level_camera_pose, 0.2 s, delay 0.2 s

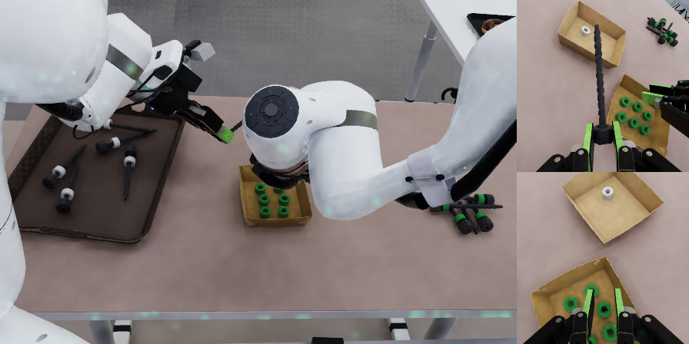R 111 643 701, 18 82 54, 94 2 -35, 28. L -24 612 771, 74 67 5, 47 -46 -75, 25. Camera 709, 5 67 74, 100 -8 0
R528661425518582554594502465028 L494653443574567505547454425025

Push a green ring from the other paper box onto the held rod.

R526661423522579557594500465028 L494653443574567505547454425000
